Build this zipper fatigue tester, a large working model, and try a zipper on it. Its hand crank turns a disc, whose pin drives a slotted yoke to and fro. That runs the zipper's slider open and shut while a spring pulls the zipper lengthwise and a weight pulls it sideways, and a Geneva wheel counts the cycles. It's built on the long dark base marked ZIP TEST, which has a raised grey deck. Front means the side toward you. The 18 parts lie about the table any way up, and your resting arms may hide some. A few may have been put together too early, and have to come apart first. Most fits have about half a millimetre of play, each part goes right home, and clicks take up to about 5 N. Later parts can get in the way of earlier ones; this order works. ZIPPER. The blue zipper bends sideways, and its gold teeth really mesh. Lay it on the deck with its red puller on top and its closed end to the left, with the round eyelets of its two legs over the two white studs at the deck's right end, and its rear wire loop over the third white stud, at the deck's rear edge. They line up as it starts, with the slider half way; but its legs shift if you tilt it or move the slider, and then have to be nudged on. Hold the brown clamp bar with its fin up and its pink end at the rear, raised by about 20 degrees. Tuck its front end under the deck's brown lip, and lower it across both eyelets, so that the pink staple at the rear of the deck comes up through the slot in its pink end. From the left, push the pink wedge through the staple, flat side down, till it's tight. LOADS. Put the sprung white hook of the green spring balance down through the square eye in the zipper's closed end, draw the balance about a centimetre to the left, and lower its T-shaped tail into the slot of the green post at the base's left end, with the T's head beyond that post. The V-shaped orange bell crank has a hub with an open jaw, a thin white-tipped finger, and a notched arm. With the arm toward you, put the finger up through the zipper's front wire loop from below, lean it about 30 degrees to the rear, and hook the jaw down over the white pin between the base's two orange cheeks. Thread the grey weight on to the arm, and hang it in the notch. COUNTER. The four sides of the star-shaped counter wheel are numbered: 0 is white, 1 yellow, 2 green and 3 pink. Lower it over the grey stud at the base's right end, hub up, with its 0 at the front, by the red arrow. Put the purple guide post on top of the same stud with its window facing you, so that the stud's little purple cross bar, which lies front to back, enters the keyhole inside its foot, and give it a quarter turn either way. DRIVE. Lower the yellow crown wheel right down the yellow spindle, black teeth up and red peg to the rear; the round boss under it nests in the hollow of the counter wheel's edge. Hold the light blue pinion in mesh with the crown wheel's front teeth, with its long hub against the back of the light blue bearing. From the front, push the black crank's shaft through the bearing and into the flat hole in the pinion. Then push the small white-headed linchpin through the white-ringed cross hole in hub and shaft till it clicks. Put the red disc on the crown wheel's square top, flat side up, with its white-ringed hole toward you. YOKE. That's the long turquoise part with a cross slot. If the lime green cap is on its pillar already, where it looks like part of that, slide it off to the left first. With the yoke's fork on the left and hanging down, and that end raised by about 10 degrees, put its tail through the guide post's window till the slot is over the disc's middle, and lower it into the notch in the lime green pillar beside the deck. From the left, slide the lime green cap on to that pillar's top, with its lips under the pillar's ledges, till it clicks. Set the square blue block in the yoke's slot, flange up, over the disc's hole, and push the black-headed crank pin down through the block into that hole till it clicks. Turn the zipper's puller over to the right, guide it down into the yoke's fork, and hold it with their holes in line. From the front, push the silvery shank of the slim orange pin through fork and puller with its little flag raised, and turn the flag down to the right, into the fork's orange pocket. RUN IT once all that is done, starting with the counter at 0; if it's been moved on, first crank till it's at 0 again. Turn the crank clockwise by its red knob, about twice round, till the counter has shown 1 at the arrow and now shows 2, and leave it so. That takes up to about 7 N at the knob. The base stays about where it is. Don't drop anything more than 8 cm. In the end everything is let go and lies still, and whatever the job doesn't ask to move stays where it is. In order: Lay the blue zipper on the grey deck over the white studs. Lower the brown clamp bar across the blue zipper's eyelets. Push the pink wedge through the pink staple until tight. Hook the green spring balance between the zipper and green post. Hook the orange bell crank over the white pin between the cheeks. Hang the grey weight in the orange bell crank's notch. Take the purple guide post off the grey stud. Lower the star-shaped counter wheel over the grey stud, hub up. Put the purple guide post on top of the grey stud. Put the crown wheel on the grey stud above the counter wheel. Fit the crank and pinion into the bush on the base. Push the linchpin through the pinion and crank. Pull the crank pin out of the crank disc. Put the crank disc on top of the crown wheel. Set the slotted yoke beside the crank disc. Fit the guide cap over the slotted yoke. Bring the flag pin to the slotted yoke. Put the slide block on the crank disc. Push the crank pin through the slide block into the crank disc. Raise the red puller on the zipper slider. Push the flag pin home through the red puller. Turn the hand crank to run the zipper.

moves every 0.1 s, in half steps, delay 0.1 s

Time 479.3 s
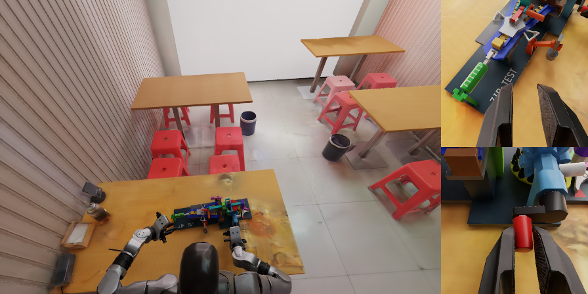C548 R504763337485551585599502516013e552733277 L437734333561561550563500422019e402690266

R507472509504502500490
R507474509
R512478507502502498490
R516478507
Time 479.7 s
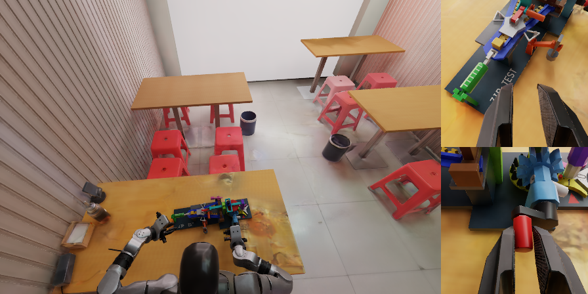C548 R505760337485551585599501516013e553732277 L437734333561561550563500422019e402690266

R516482507
R518486505502504498490
R520490505500504498490
R522492504
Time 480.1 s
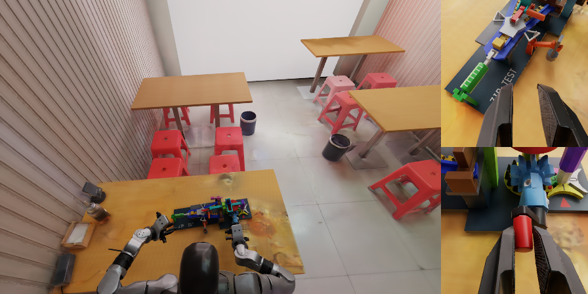C548 R507757337486551585599500516013e555729277 L437734333561561550563500422019e402690266

R524496504
R526500502498504498490
R524502502
R526506502496504498490
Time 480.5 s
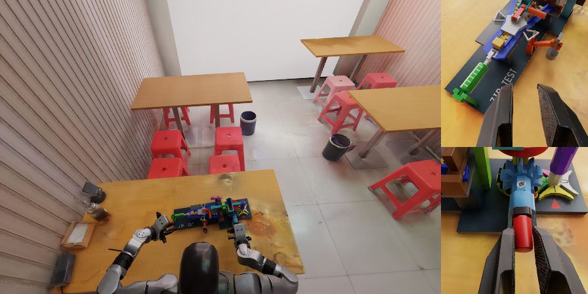C548 R510756337486551585599500516013e556726276 L437734333561561550563500422019e402690266

R526512500
R528514500
R528518500496502496490e508482495
R530524498494502494490e508482495
